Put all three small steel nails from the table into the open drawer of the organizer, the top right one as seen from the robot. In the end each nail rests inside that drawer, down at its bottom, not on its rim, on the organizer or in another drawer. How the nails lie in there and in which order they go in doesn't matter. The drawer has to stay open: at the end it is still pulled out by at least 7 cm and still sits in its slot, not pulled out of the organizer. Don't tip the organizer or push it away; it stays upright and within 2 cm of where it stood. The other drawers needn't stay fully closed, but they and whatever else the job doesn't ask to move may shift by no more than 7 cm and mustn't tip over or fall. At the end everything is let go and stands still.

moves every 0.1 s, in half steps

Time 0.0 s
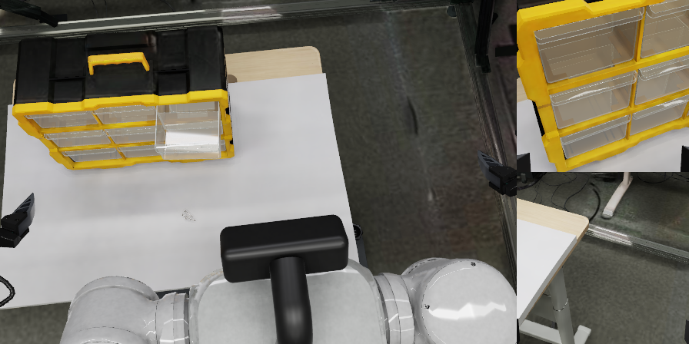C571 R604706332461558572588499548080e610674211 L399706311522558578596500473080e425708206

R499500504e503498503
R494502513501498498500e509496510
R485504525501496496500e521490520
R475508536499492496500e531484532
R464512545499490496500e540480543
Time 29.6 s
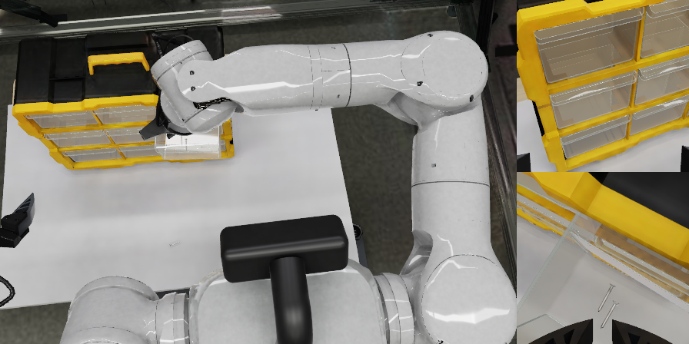C571 R466710341477594524582505557011e558651332 L399706311522558578596500473080e425708206

R503496499
hold
hold
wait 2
R490500480504492499500e492502499
R472502427511470499500e477506500
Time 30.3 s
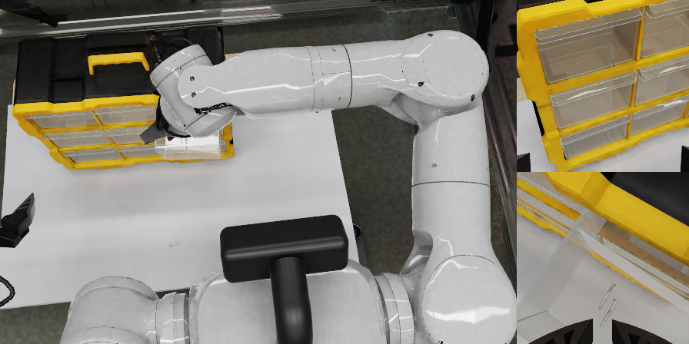C571 R465709338476593526579503562011e557650332 L399706311522558578596500473080e425708206

R452500363515446501500e458512500
R451496329518434504500e448516499
R463490337518436508500e451516496
R480492385513456506500e467512497
R492496449503482503500e484506499
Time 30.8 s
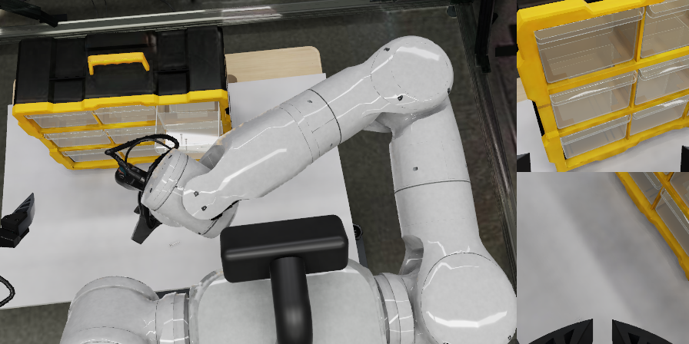C571 R456708306461589524544495589011e548653331 L399706311522558578596500473080e425708206

R496498486
hold
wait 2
R496504499e498502499
R487516502e496504501
R477536505497498503500e492508499
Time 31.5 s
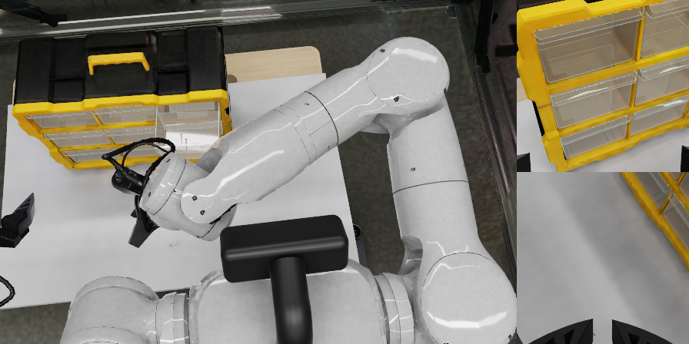C571 R454710305459588523543496590011e547654331 L399706311522558578596500473080e425708206

R470558507496496505500e494514500
R468576512497494503500e489518501
R466590512497490503500e485522499
R471602511497488501500e485524499
R480614510498484499500e484524499
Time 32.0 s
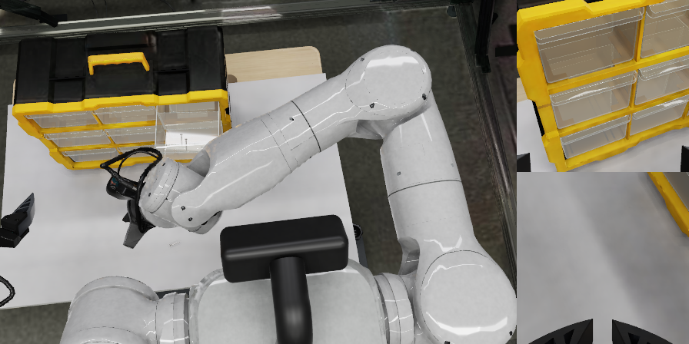C571 R445730308452586517534501594011e544659331 L399706311522558578596500473080e425708206

R489622507501478498500e484526497
R502628505501474496500e484526497
R517628500500472494500e484526497
R532626498501470490500e487526495
R544620494503468486500e487524495
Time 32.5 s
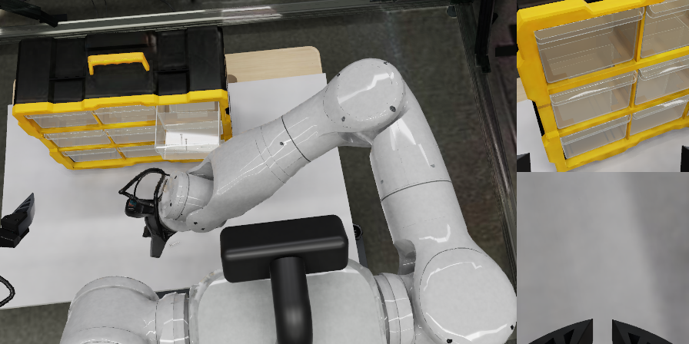C571 R447760308453588505509499600011e541665330 L399706311522558578596500473080e425708206

R553612493501468485500e487522495
R558598492499472485500e491518497
R556580496501476485500e492514497
R544558496501482490500e492510497
R528534499500490494500e496506499
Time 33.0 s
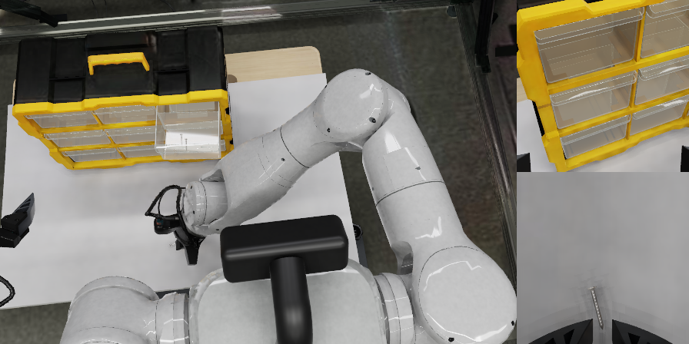C571 R459780306462592495487500599011e539669330 L399706311522558578596500473080e425708206

R513514500e498504499
R504506501
R502504501
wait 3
R494506498
R484510497
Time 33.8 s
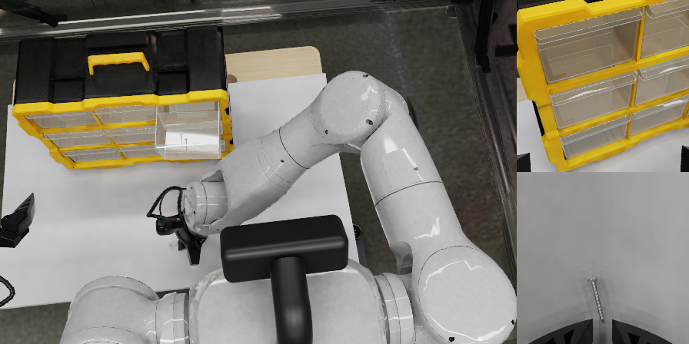C571 R459782306463593495486500599011e538670329 L399706311522558578596500473080e425708206

R489508496
R489508496
R486510497
R486508497
R492510499
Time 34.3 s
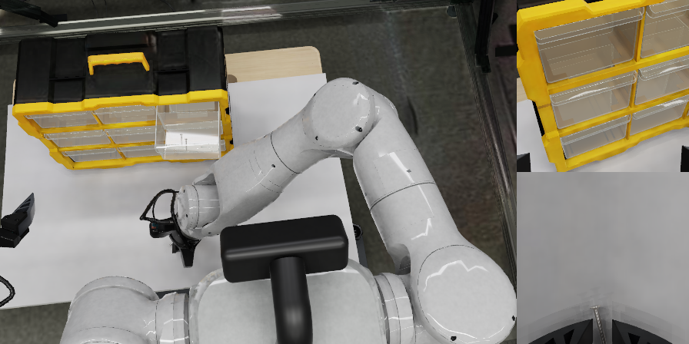C571 R455784305463593495486500599011e535672328 L399706311522558578596500473080e425708206

R496512501e503520497
R498508499e506520500
R498504499
R497504503
R497506501
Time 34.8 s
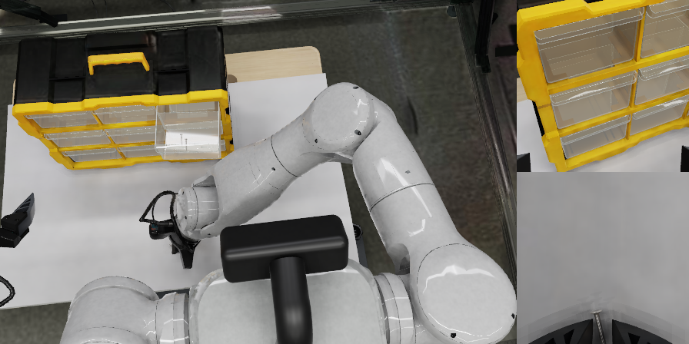C571 R455786305463593495485500599011e536675328 L399706311522558578596500473080e425708206

R499506502
R500504500500500500490
R500502500500500500490
hold
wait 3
R503492497
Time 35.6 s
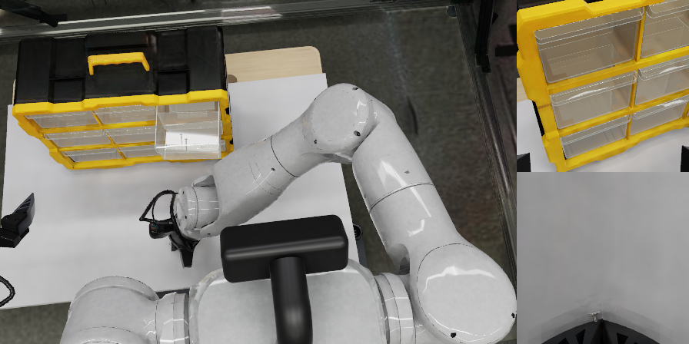C571 R455786305463593495486500599001e536675328 L399706311522558578596500473080e425708206

R503484497
R505474504
R508470509e524488510
R506480508e519496507
R498490506
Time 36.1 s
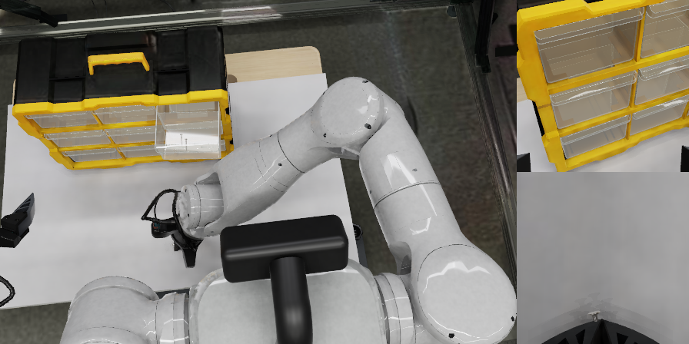C571 R457783305463593494485500599001e538673329 L399706311522558578596500473080e425708206

R496494505
R496496505
R496496505
R496496505
R496496505
R496496505
R499496504
R499498504
hold
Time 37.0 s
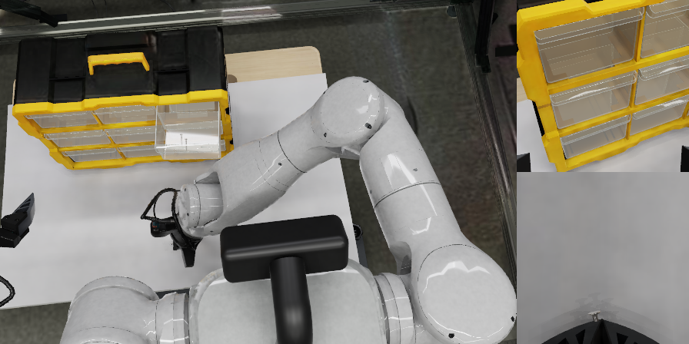C571 R456782305463593494486500599001e538673329 L399706311522558578596500473080e425708206

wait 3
R496494501500502500500e502498501
R484478503501508504500e504494501
R470454507499516508500e505488504
R458432511501522511500e509484505
R453414513500528513500e511480506
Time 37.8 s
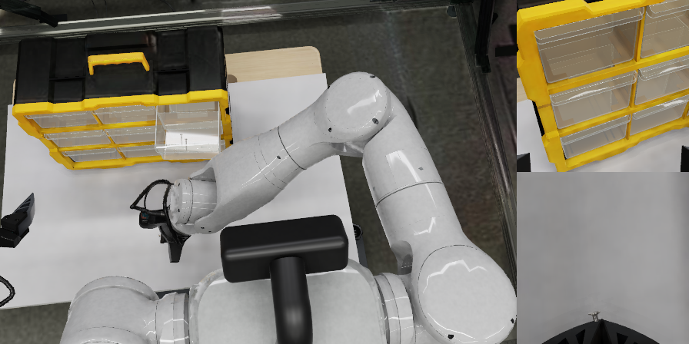C571 R450772308458591501499499600001e540671330 L399706311522558578596500473080e425708206

R454398512497530514500e513476506
R461386514498532512500e514474507
R471378511499532510500e515472505
R485374506499530508500e517470506
R499374502499526504500e517468506
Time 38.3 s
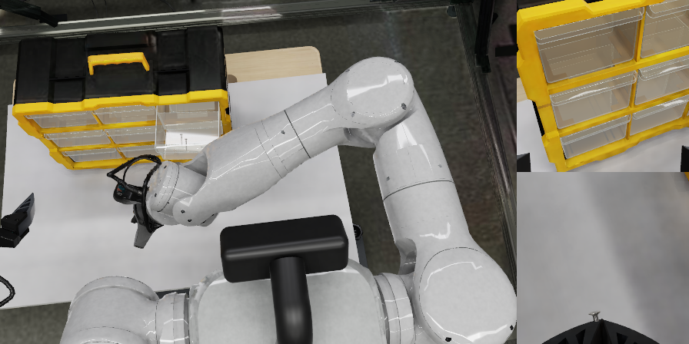C571 R444743311453587513528500596001e543664331 L399706311522558578596500473080e425708206

R512378496499522502500e518470504
R522384493502518501500e518470504
R531394490503514499500e516472501
R536404489503510497500e516474501
R537420490504508495500e515478501
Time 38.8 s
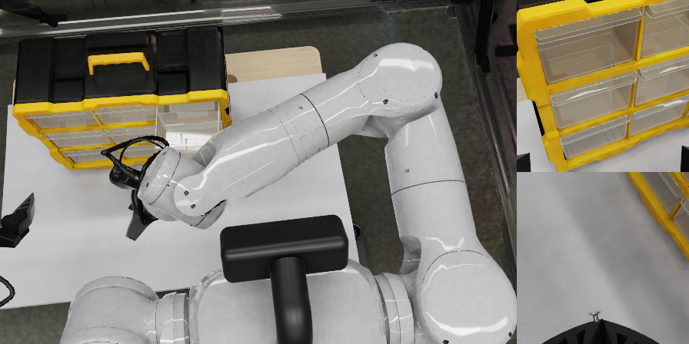C571 R451716309459588522542497591001e547657332 L399706311522558578596500473080e425708206

R533436490503504497500e511482499
R526452492503502497500e510486501
R516472495e506490500
R505488498e502496501
hold
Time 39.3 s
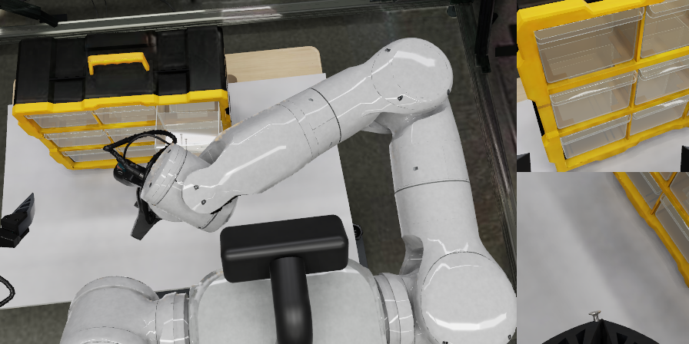C571 R456708308461589524543495590001e549655332 L399706311522558578596500473080e425708206

hold
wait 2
R504504518496508499500e506498500
R515508568491530495500e520492503
R530512627484554492500e535484502
R543508657481566493500e546480501
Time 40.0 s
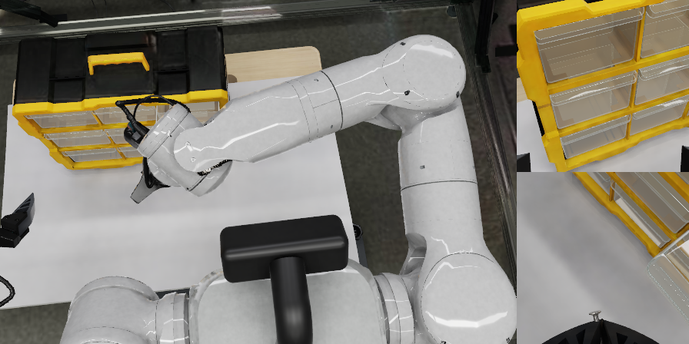C571 R460709324470592525565500576001e553653332 L399706311522558578596500473080e425708206

R549502648482562498500e544480500
R538500600487542500500e530486500
R519500544496520499500e513494500
R503502510
hold
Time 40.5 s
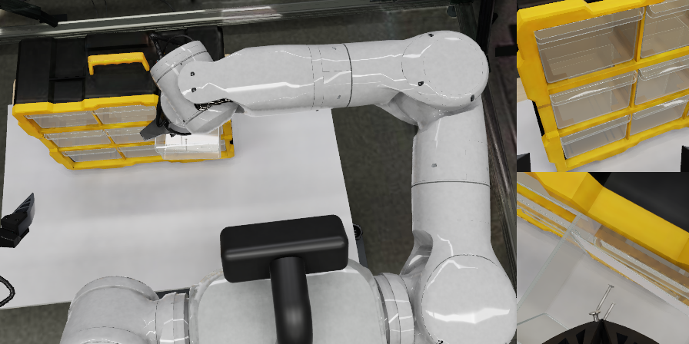C571 R466709341477594525582504558001e558651332 L399706311522558578596500473080e425708206

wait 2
R501514503493512502500
R504524506488526504500
R504530506484530505500
R506530508484530505500e502508501
R506532508484532503500e502510501
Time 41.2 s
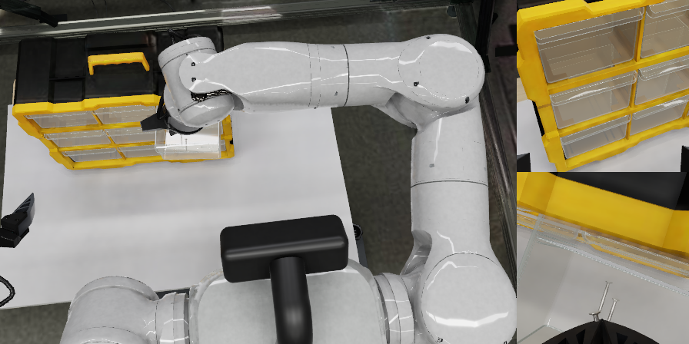C571 R466715342478596519592514536001e559654332 L399706311522558578596500473080e425708206

R506530508486532504500
R502530505484532505500
R503530503484532505500
R504532506486528504500
R503532503489522502500e504544501
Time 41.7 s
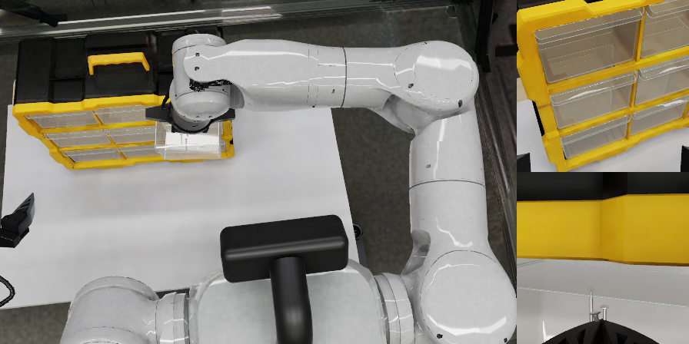C571 R467722344479597513598520508001e559659333 L399706311522558578596500473080e425708206

R503532503493512502500e502546501
R498528499
R500522500
R502520501
R502512501500500500514
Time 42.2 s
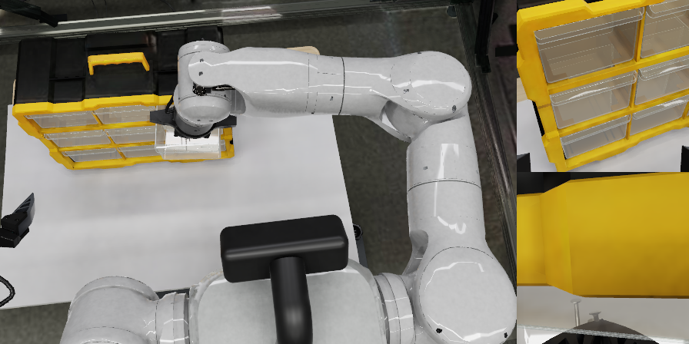C571 R467728344479597511598521505003e559665333 L399706311522558578596500473080e425708206

R502506501500500500510
R499502502500500500506
hold
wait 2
R501494498
R501488498
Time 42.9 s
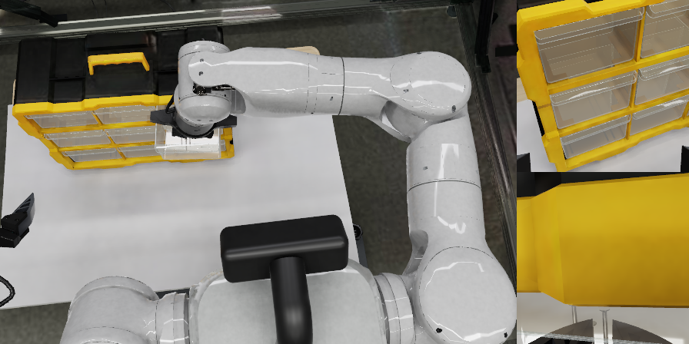C571 R467728344479597511598520505011e559665333 L399706311522558578596500473080e425708206

R500476500e500504500
R497468501e498502499
R494468498504492499500
R497470497509482499500
R497466497513474498500
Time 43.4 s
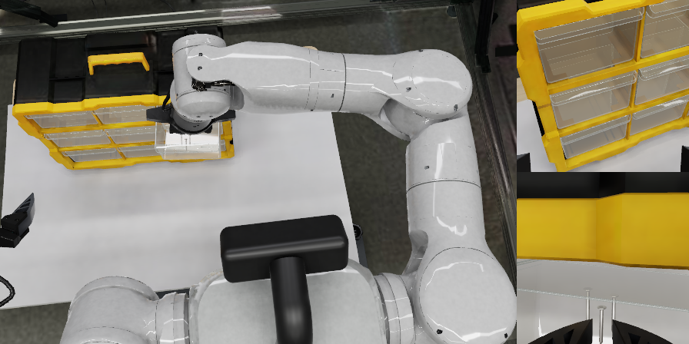C571 R467721343479597513597519514011e559663333 L399706311522558578596500473080e425708206

R499466497516470497500
R497466497516470495525
R498468495516470495525
R496468494516468495514e499454497
R496468494516468497500e501448496
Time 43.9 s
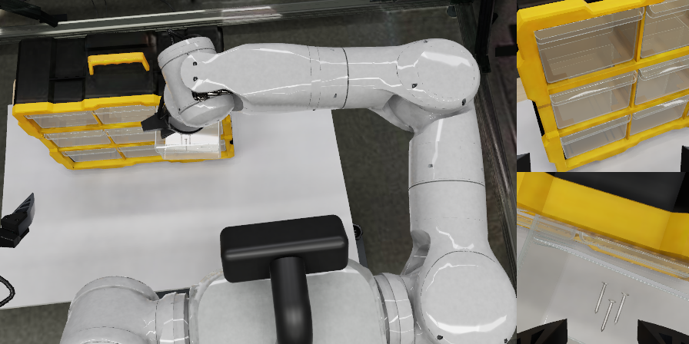C571 R466714342478595521589511543035e558656333 L399706311522558578596500473080e425708206

R498470495516470495500
R498472493516470495500
R499484496510482497500
R499494497503494499500e501480496
Re501484496
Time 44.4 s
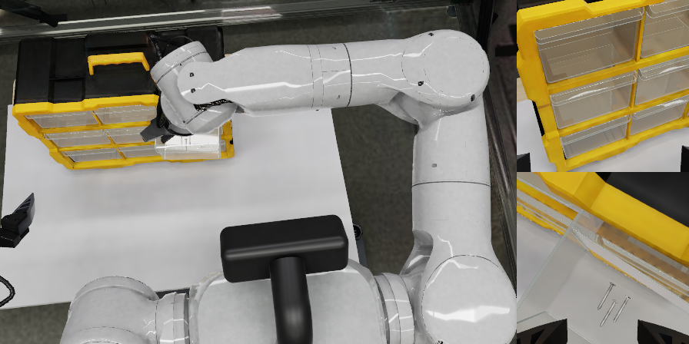C571 R466710341477594525581505558035e559650332 L399706311522558578596500473080e425708206

hold
hold
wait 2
R505490485501500504500e513496500
R523470451499500510500e539488497
R541454425500498513500e560480493
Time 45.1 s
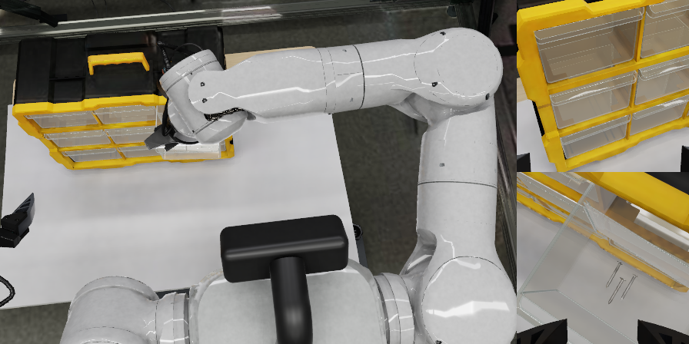C571 R469706334474593524581508558035e562648331 L399706311522558578596500473080e425708206

R539460437503498510500e551482492
R521482469e527492496
R506494494
hold
hold
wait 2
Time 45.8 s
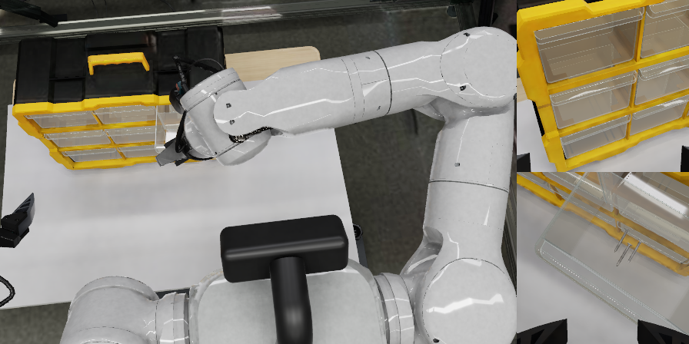C571 R472703328471592525580510559035e568646331 L399706311522558578596500473080e425708206

hold
hold
hold
hold
hold
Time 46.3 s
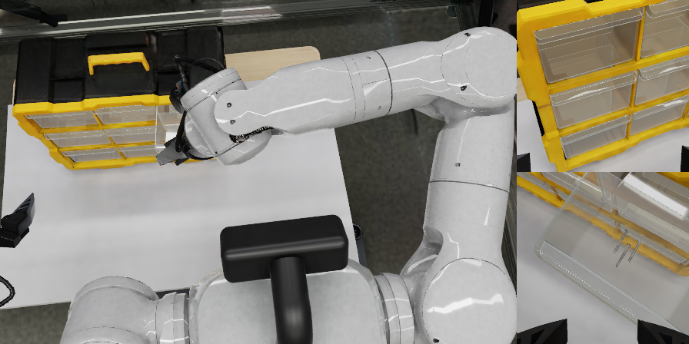C571 R473703329471592525581510558035e568646331 L399706311522558578596500473080e425708206

hold
hold
hold
hold
hold
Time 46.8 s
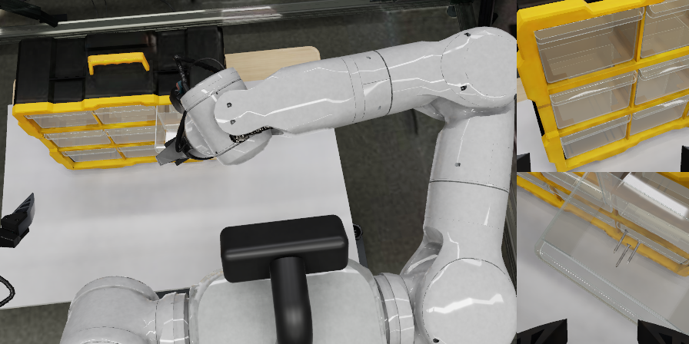C571 R473703329471592525581510558035e568646331 L399706311522558578596500473080e425708206

hold
hold
hold
hold
hold
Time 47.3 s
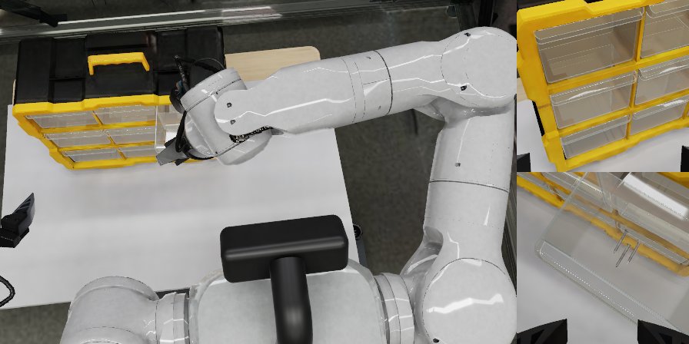C571 R473703329471592525581510558035e568646331 L399706311522558578596500473080e425708206

done
